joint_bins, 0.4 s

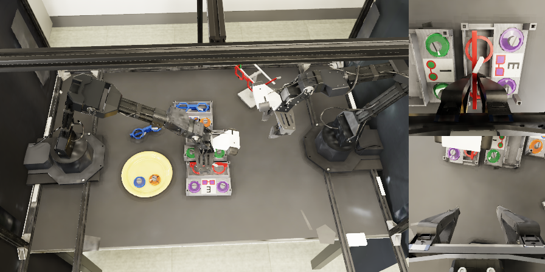R joints 7 -27 32 0 66 0, -31 -190 229, -5 36 -93, 99 10 -1, 62. L joints -9 23 3 1 54 -6, -64 -4 62, -1 -17 -99, -100 5 1, 6. Camera -628 38 1175, 52 -3 -86, -5 -100 0

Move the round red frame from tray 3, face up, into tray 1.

124 107 158 129 66 127 254 132 100 143 128 119 129 0
